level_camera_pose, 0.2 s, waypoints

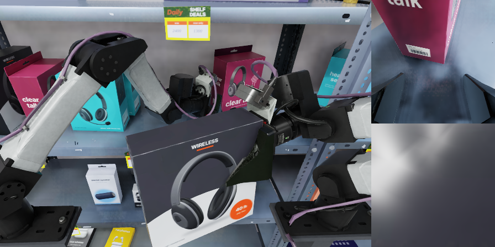R 74 295 299, -91 14 -39, -38 11 92, 62. L 104 397 711, 72 19 66, 67 5 -74, 86. Camera 424, 1 55 84, 100 -1 0
R519574325409514461462511592062 L526599428572519566567505426086

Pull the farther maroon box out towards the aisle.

R519568321413508452452503588020 L529596435570503572572500430087
